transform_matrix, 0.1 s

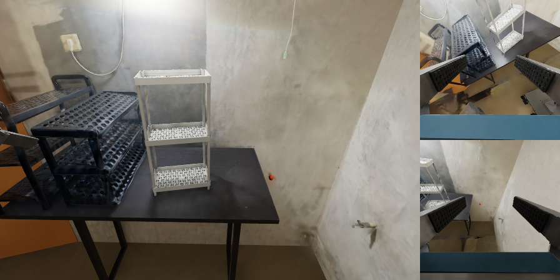R 272 -487 696, 90 -15 -40, -9 -98 16, 93. L 408 394 553, 77 -1 -63, -34 -85 -41, 92. Base. Camera 42 -1 728, 88 1 -47, 1 -100 0
right matrix: 0.422 -0.090 0.902 0.272 0.107 -0.983 -0.148 -0.487 0.900 0.159 -0.405 0.696; gripper: 0.093
left matrix: 0.536 -0.340 0.773 0.408 -0.530 -0.848 -0.006 0.394 0.657 -0.406 -0.635 0.553; gripper: 0.092
base: 0.000 0.000 0.000

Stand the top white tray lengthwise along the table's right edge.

right matrix: 0.442 -0.166 0.882 0.300 0.046 -0.977 -0.207 -0.465 0.896 0.133 -0.424 0.735
